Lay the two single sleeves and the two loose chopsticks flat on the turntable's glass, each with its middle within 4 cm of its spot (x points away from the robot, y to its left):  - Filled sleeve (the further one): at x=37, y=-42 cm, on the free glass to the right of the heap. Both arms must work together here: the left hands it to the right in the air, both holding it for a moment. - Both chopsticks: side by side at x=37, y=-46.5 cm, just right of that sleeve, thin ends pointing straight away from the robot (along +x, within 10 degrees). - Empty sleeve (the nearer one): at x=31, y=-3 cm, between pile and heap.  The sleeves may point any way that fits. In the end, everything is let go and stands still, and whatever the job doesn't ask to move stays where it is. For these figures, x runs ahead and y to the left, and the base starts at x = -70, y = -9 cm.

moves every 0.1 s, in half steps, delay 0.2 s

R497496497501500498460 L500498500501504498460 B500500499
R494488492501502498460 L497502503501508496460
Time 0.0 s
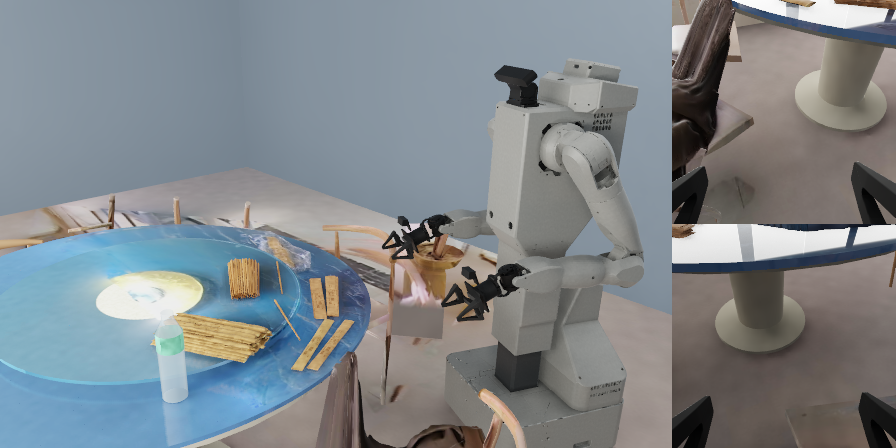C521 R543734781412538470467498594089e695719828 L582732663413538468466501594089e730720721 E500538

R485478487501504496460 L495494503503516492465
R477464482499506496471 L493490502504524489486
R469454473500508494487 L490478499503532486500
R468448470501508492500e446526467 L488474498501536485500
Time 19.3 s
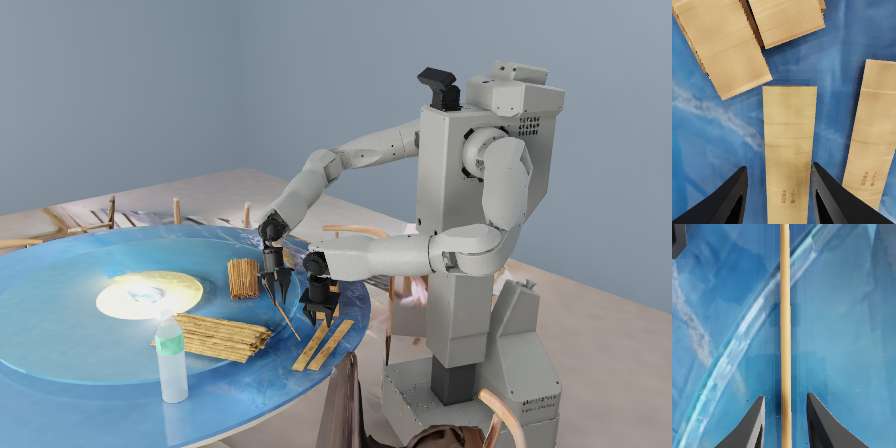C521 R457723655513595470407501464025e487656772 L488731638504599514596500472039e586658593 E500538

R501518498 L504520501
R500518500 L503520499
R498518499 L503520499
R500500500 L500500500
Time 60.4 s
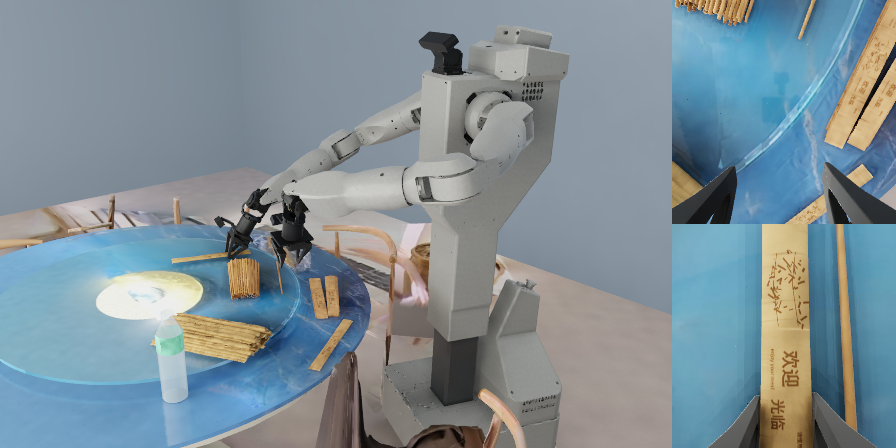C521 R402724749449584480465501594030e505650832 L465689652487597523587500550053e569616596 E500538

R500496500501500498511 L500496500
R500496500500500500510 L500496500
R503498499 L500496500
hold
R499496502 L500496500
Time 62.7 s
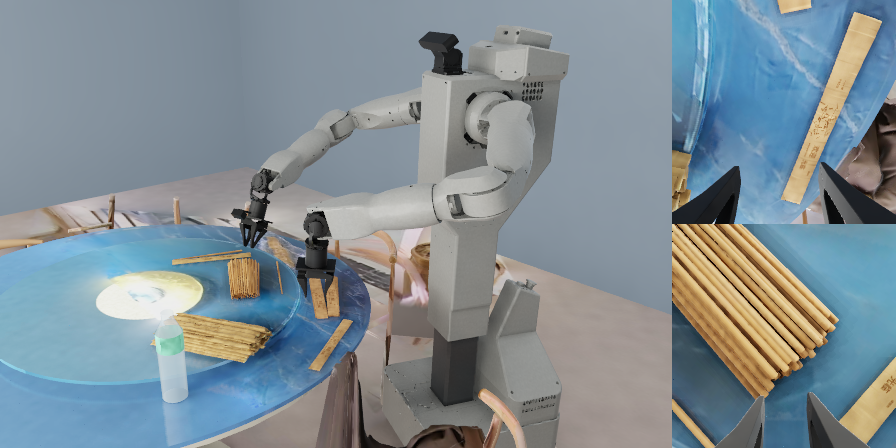C521 R427711732481591463413502549026e498631836 L486706625498600504599503489048e587623590 E500538

R532468449503460503500 L525560477491528501500
R537478453504462501500 L514546477493524502500e517528506
R542486457506462500500e486492472 L513542481493520502500e519532506
R541490459506462502500e491502472 L518540489496514501500
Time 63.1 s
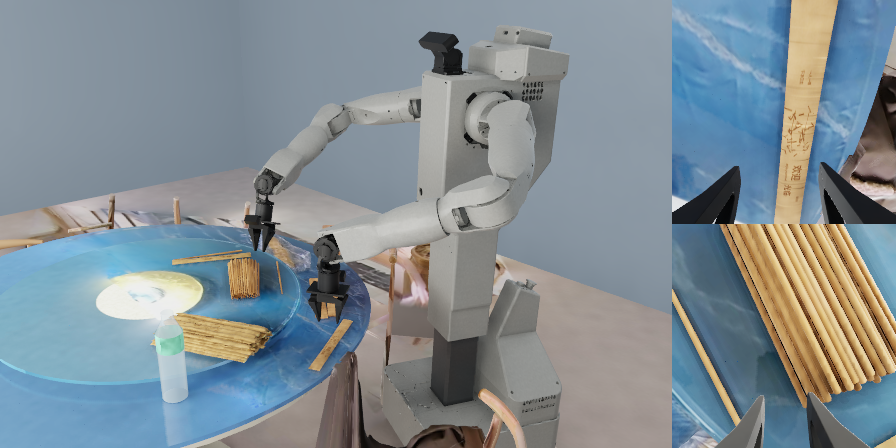C521 R435709725491592463403501526026e494626833 L493719622499600499596500472048e590628590 E500538

R547504461506462500500 L525538496499510497500
R534506475504476499500 L511514497
R522508480504482501500e499516483 L497496495
R512502477501482503500e503524484 L495490496
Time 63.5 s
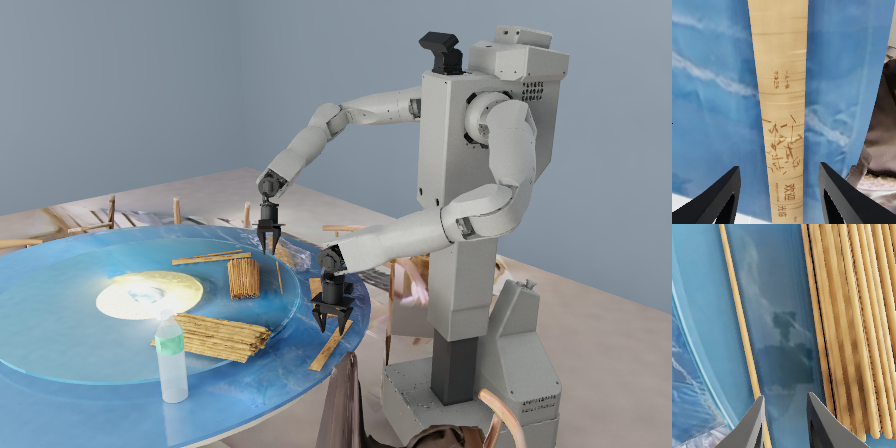C521 R444711718501594466400501500026e492625827 L496726621499600496593500463048e592632591 E500538

R519516481502484501500 L497492497e503506503
R523524495503490497500 L499494497e503508503
R520516492503492499500
R507508492e508524494 L509506503
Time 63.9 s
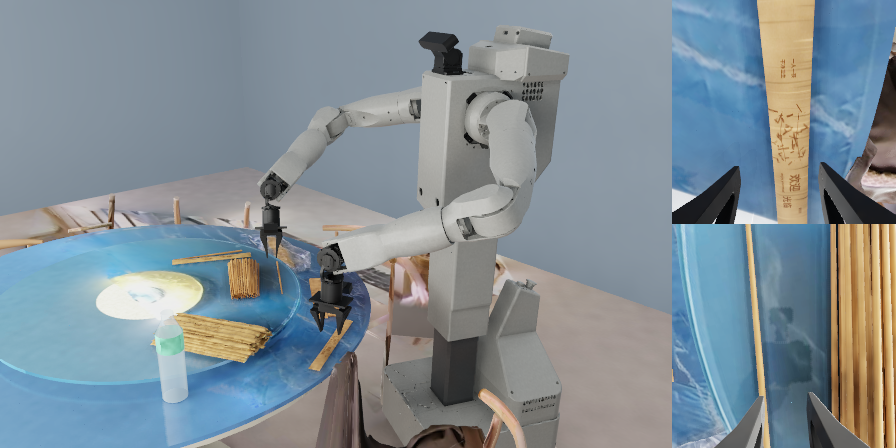C521 R446712714503595468401500489026e491628824 L494724620497600496593502463048e593633591 E500538

R505506491500496500500e510530495
R513516494501496498500 L496492501
R518526502503494497500 L498492499
R511516497 L498494499
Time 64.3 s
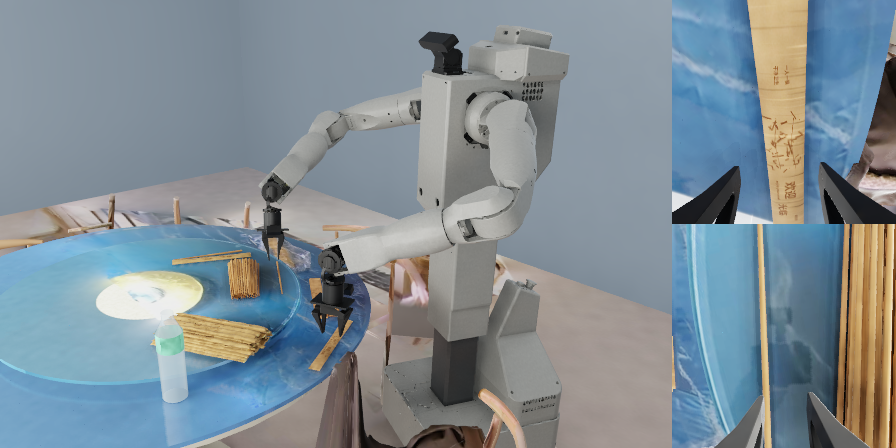C521 R447713712504595468401499485026e492631823 L495726620498600496593501463048e593633591 E500538

R504508493e508518496
R500500494e507516498
R504504499
R505506504
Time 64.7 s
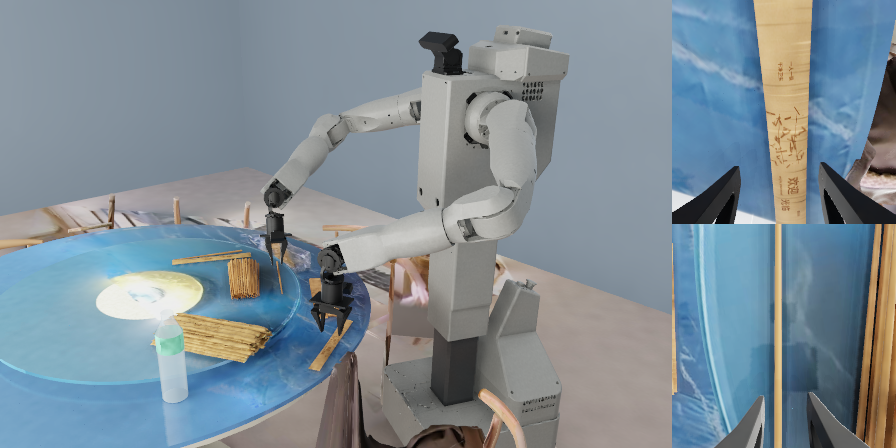C521 R449715711505595468401500483026e493634822 L495725620497600496593501463048e593633591 E500538

hold
hold
L500496500
hold
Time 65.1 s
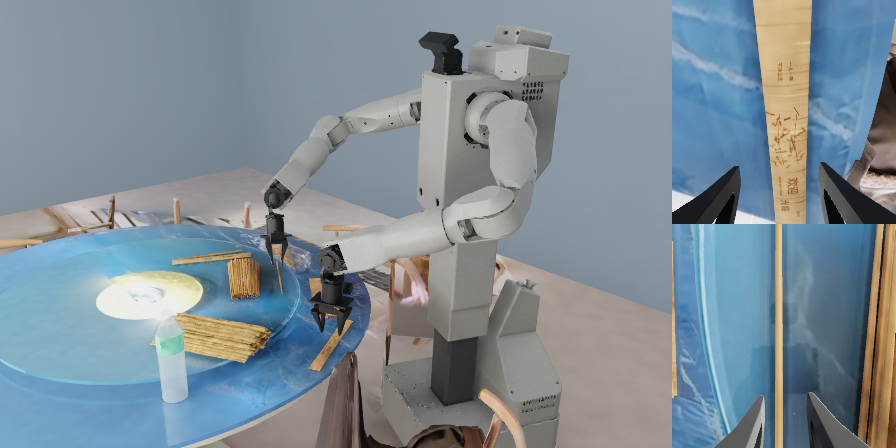C521 R450717712506595469401500483026e493635822 L495726620498600496593501463048e593633591 E500538

hold
hold
L500496500
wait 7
L500496500
hold
L499496502
hold
L500496500
hold
hold
hold
hold
hold
R502502501 L500502500500498500500
R502508501 L503508499
R502508501 L502510501
R502510501 L502512501500498500500
R503508499 L502512501500496500500
R503510499 L502510501
R503510499e508514501 L502510501
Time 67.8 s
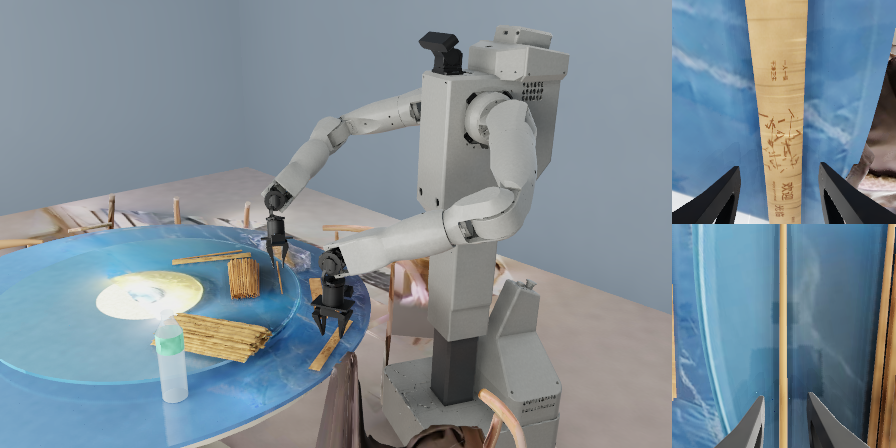C521 R450719712506595469401501483026e494636822 L496728619498600496594501465048e594634591 E500538

R502510501e508516501 L500512500500498500500
R506514502 L502512501
R504510501 L501512504
R500508500 L498510506
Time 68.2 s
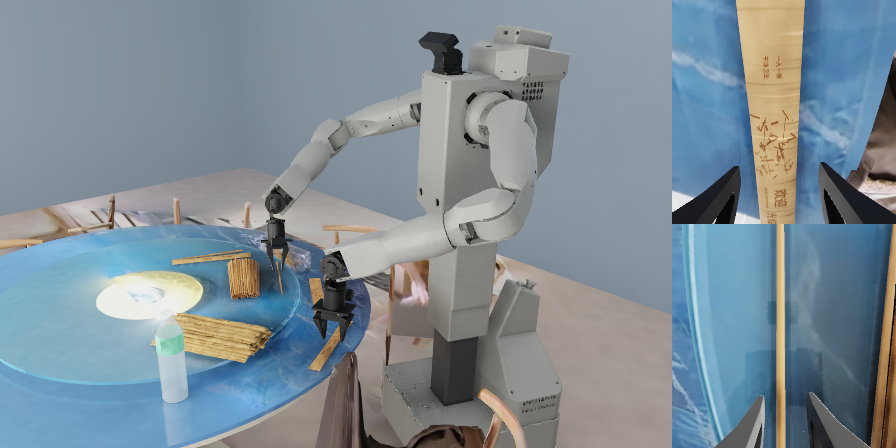C521 R450721712505595469401500483026e495639821 L496730618498600496594501467048e594635592 E500538

R501506498 L496508505
R501508498 L496508505
R503508499 L499508504
R500508500 L498510506
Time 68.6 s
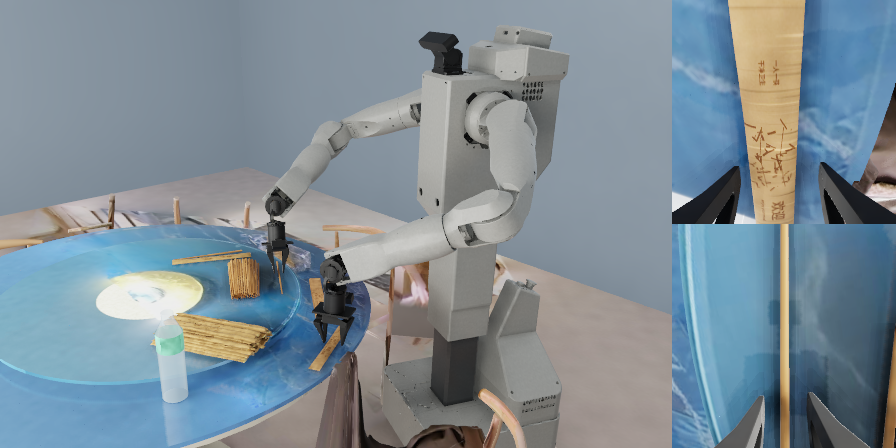C521 R451724712506595469401501483026e495640821 L496732618498600496594500467048e594636592 E500538

R500508500 L498510506
R498508499 L499510504
R500500500 L500500500
hold
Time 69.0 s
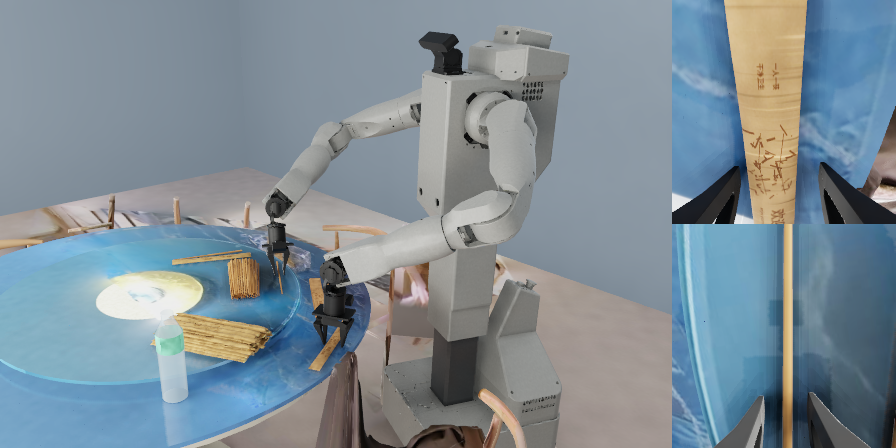C521 R451725712507595469401502483026e495640821 L496733618498600495594500467048e593636592 E500538

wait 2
R499508502 L499508504
R499514502 L499514502
R500512500 L499512502
R500512500500500500474 L500510500500500500460
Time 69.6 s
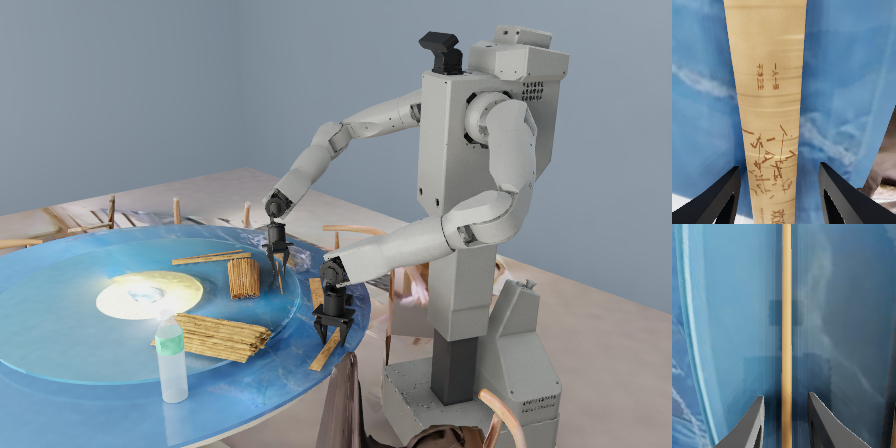C521 R451725712507595469401502483026e495640820 L496733618499600496594500467048e593636592 E500538

R500510500500500500474 L500510500500498500460
R494510500501500504487 L506512500498500499466e501510504
R489512501500500506500 L506510500499500497471
R489512501500500506500 L508510501499500497471
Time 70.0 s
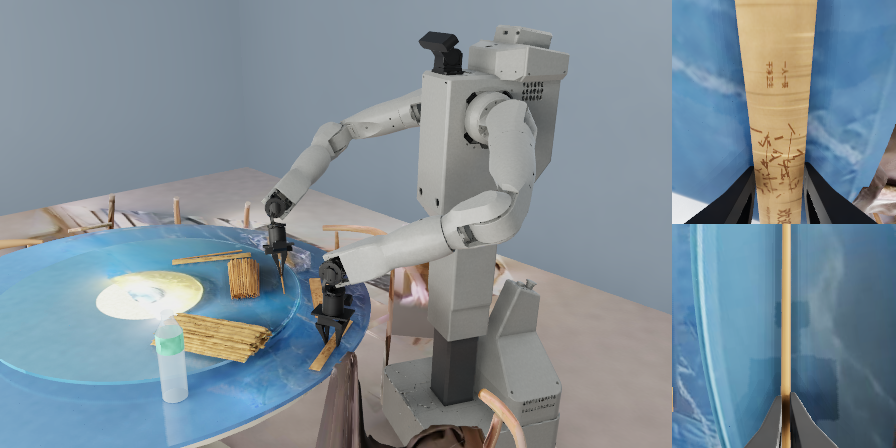C521 R452725712510595469402505483005e495641820 L495733618497600496594501467030e593637593 E500538

R489512501502500507500 L508510501499500497471
R489512501502502507496 L508510501
R489510501502502507496 L508510501
R489512501500500506496 L508510501
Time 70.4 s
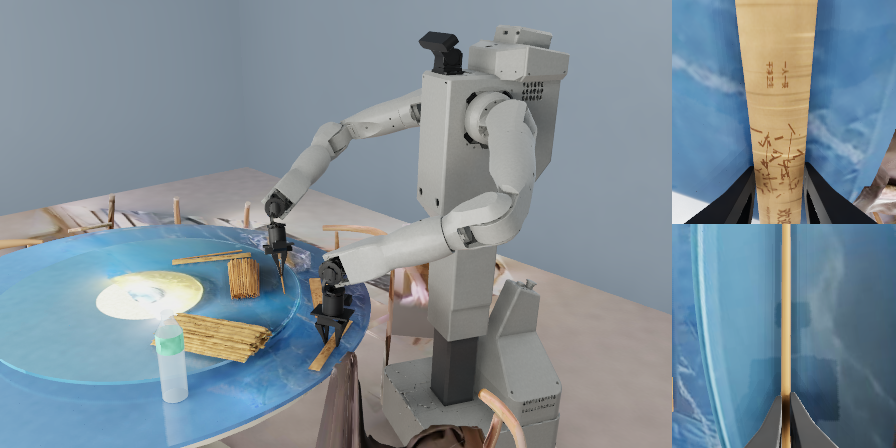C521 R452725712510594469402505483005e495641820 L495733618498600496594501467030e593637593 E500538

R489510501500500506496 L508510501
R489510501500500506496 L508510503
R489512501500500506496 L508510503
R489512501500500506496 L508510501
R489510501501500509496 L508510501
R489510501501502509496 L508510501
R489512501501502509496 L508510501
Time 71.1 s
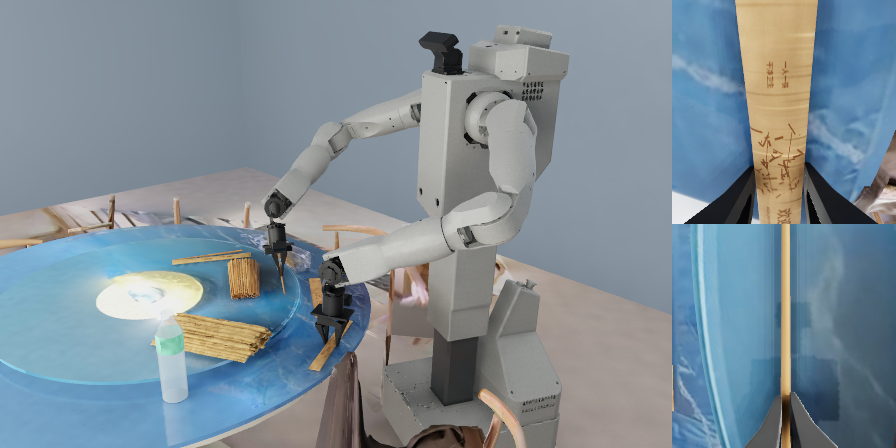C521 R452725712511594469402505483005e495641820 L495733618498600496594501467030e593637593 E500538

R489512501500500506496 L508510501
R491510501 L508510503
R491510501500500506496 L508510501
R491512501500500506496 L508510501
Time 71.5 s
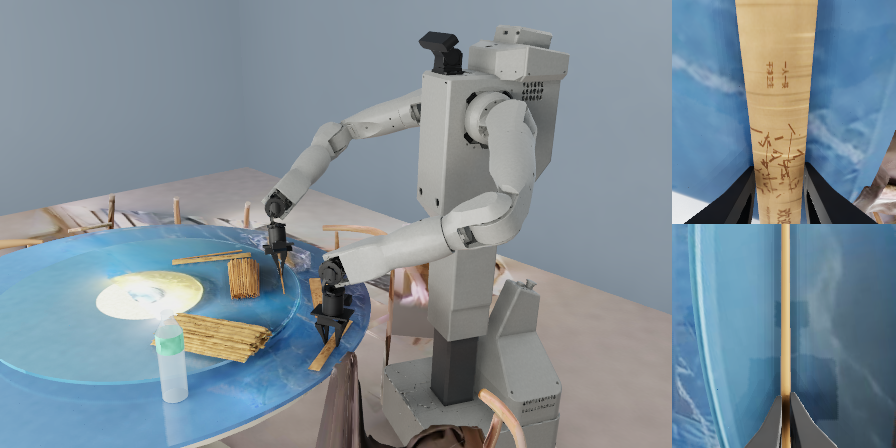C521 R452725712510595469402505483005e495641820 L495733618498600496594501467030e593637593 E500538

R491512501500500506496 L508510503
R491500501500500506496 L508510501
R489490501500500506496 L508510501
R486466504500506506496 L508500501
R483444507501510504496 L508490501
R480430515500516500496 L507460504
R462420519499524502496 L504434506
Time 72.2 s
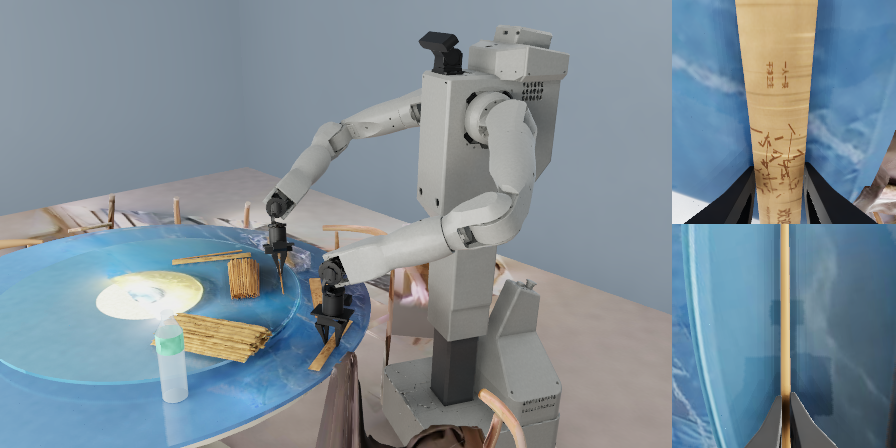C521 R452724712507595470401502485005e495640821 L495733618497600496594501467030e593637593 E500538

R455436527499526502496 L492416512500506500490
R458460530500526500496 L479410512499508502490
R469476523500520500496 L483430513499508502490
R467490529501522498496 L481442532502512501490
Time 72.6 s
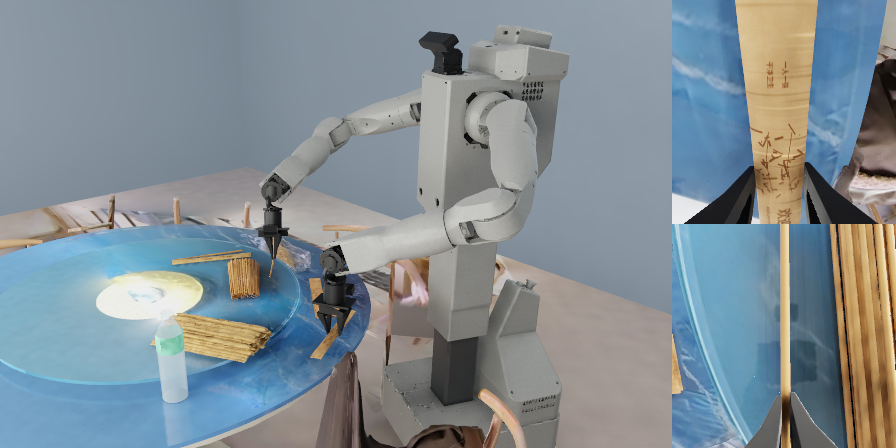C521 R445711715501595469400502500005e495637825 L496724620499600495593499464030e594634591 E500538

R456494536501526498496e502490513 L477444543503518499490
R467498529501518498496e499484510 L483462532501512498490
R460492533500520500496 L472470539500514500490e475506511
R447486533499526502496 L465474554500520500490e463512517
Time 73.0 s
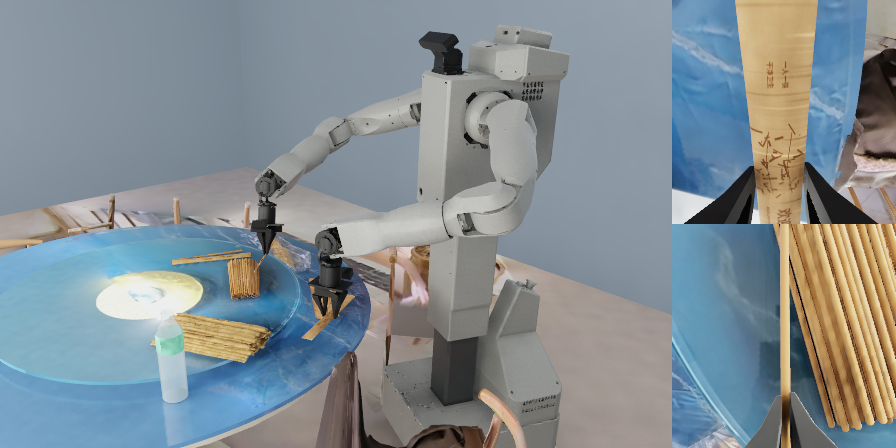C521 R439710720497595469401502516005e496637827 L494714624499600495590499457030e592631591 E500538

R439490539499532502496 L455482565502524501490
R441498544503532499496 L454492567501524498490
R438492547502530501496 L446492560501524498490
R425472540499530504496 L438488553500522500490
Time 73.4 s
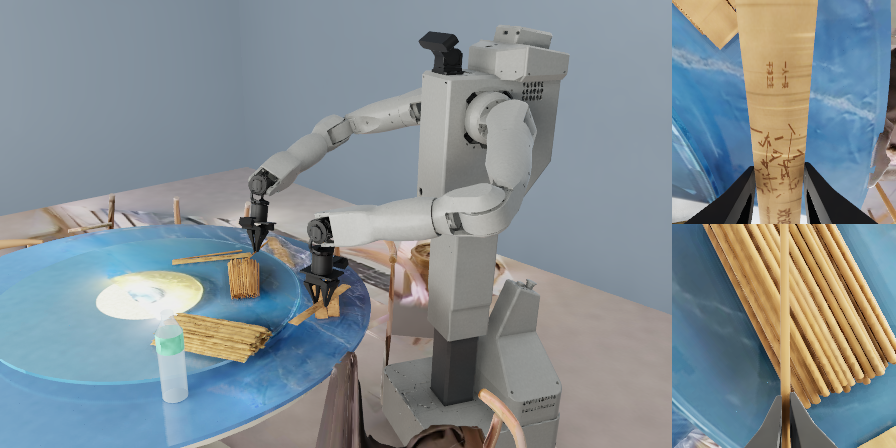C521 R430711727492595470406503534005e496635829 L487711634498600496584500445030e585633594 E500538

R429474537497532503496 L437488549500522500490
R434484541499532502496 L435488548500524500490
R438488540500530500496e489474494 L432490545500524500490
R438490540500530500496 L429490542497522501490
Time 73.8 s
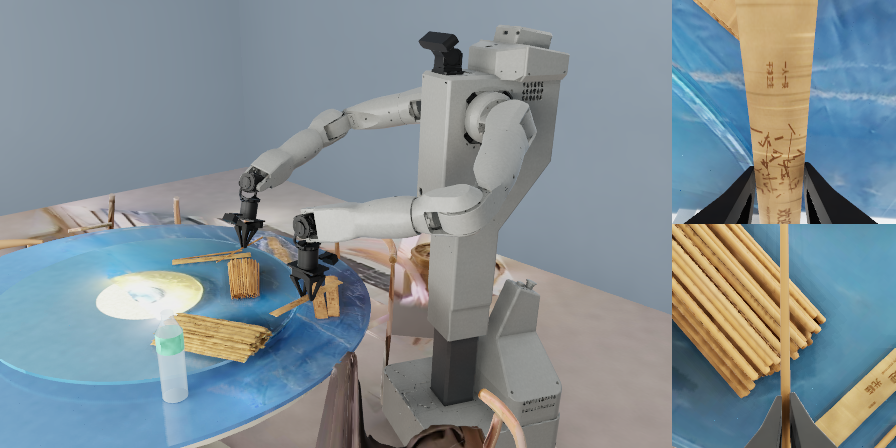C521 R418710735485595473416502554005e494630829 L476711644498600497574500433030e574635600 E500538

R432484539499530502496 L427490537497522501490e437510549
R437484532499530502496 L425488536500522500490e439508551
R439486530499530502496 L426494532502522501490
R439486532499530502496 L430502527500522500490
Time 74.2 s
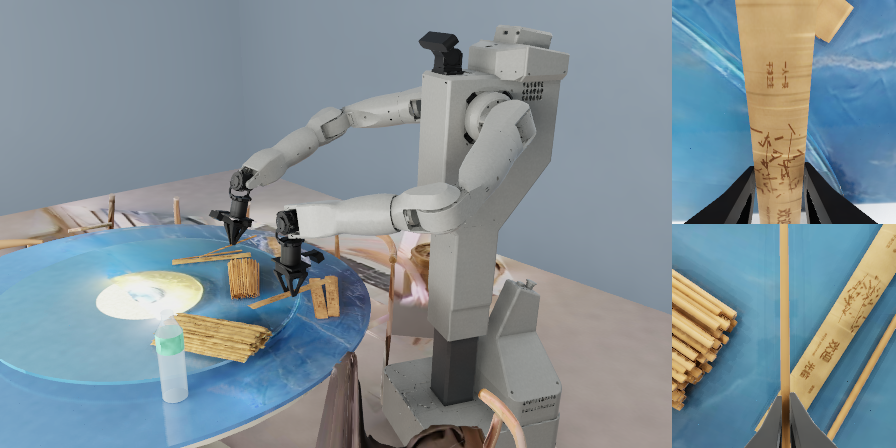C521 R407711745481596478429502571005e493628828 L463711650497600497562499422030e563637608 E500538

R442498534498530499496 L429506523498524499490
R444506534498532499496 L427510522498522499490
R455522527500530500496 L430514521499520502490
R470538520500524500496e494510466 L437518517500518500490
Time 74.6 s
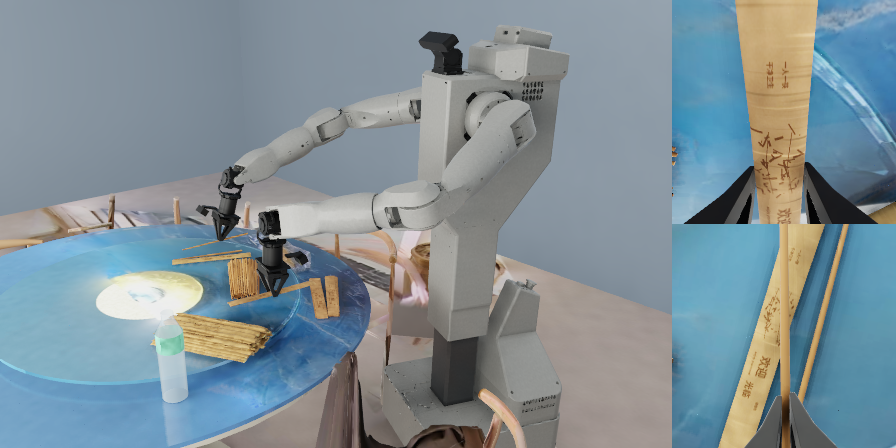C521 R394710752475595483446501584005e491629824 L450714654497600498549500413030e552638618 E500538

R487534508498514499496e494500475 L461512510498512499490
R486522504500510500496 L470512507498508499490
R480510502499510502496 L471512511500508500490e472486528
R480512502499508502496 L475514498498506499490e473484529
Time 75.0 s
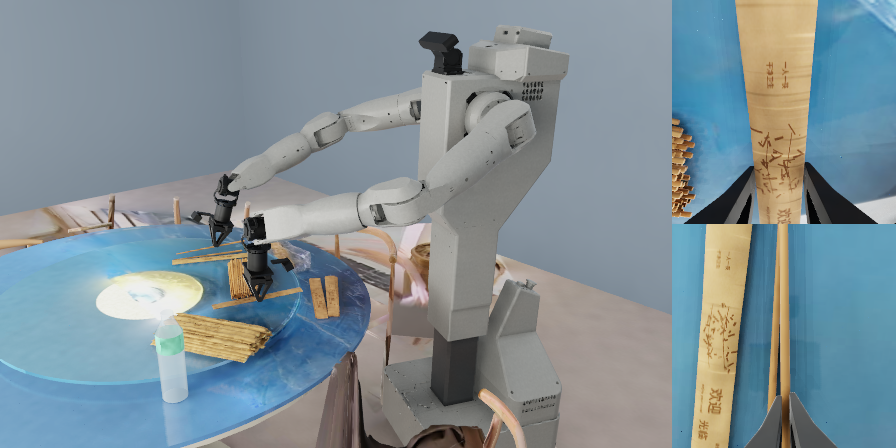C521 R390719757474596488459501591005e491632818 L440719657497600499539500408030e544639628 E500538

R492518497 L478504501
R499520497 L482498504
R501516498 L488502504
R498508499 L493500502
